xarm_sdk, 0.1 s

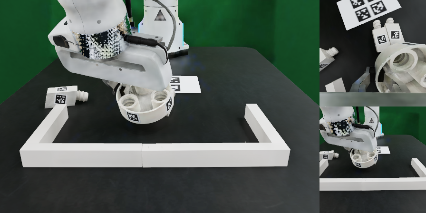R 515 -64 65, -43 12 -89, 40 91 -7, 4. Camera 1049 17 263, -92 -2 -40, -2 100 0
arm.set_servo_cartesian([515.4, -64.0, 64.7, -175.5, -26.2, 154.5])
arm.set_gripper_position(46)

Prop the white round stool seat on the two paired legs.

arm.set_servo_cartesian([514.5, -65.1, 66.6, -175.2, -26.2, 154.3])
arm.set_gripper_position(0)
